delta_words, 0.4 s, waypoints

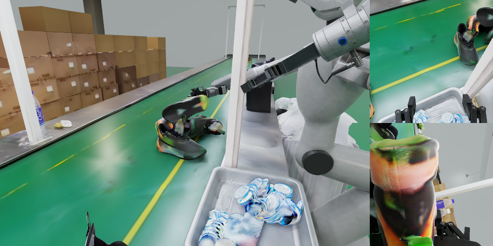R 32 281 1168, -69 2 -72, -18 -97 15, 7. L 156 86 490, -63 57 53, 65 0 76, 70. Camera 463, 0 34 94, 100 0 0

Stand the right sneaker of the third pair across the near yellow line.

R left 9 up 79 away 16 tipaway 22 ccw 4 tipright 2 close 7
